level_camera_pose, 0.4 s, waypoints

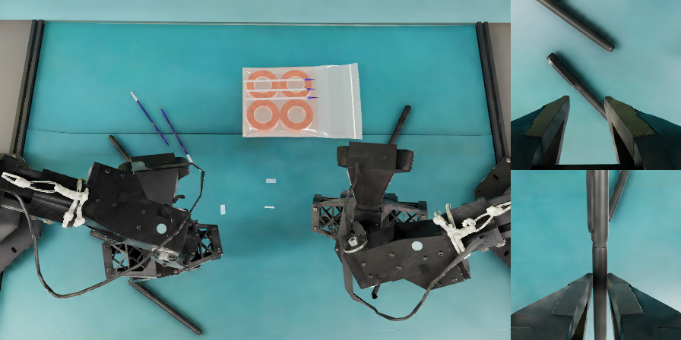R 173 697 175, 25 79 57, 97 -22 -12, 9. L -143 704 81, -24 97 -2, 95 24 20, 25. Camera 801, 0 95 30, 100 0 0
R543674294525579557597478488009 L464676270476597498595524520025

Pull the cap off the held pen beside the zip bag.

R534670291514552584585449517000 L468663284467594493586526456026
